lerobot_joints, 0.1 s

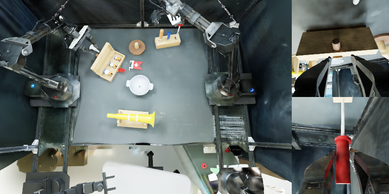R joints -41 28 -31 -23 114 -55, 324 -207 221, 4 -51 -86, 99 15 -4, 21. L joints 75 -3 38 -40 70 -57, 211 272 120, -29 -55 -78, 87 -49 2, 34. Camera -266 -8 1058, 21 -1 -98, -1 -100 1
{"right_j1.pos": -41.2, "right_j2.pos": 28.0, "right_j3.pos": -31.1, "right_j4.pos": -22.8, "right_j5.pos": 113.8, "right_j6.pos": -54.9, "right_grip.pos": 35, "left_j1.pos": 75.0, "left_j2.pos": -2.5, "left_j3.pos": 37.9, "left_j4.pos": -39.8, "left_j5.pos": 69.6, "left_j6.pos": -56.6, "left_grip.pos": 57}

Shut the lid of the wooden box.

{"right_j1.pos": -41.2, "right_j2.pos": 28.0, "right_j3.pos": -31.1, "right_j4.pos": -22.8, "right_j5.pos": 113.8, "right_j6.pos": -54.9, "right_grip.pos": 0, "left_j1.pos": 77.8, "left_j2.pos": -0.6, "left_j3.pos": 39.6, "left_j4.pos": -42.8, "left_j5.pos": 70.2, "left_j6.pos": -52.2, "left_grip.pos": 56}
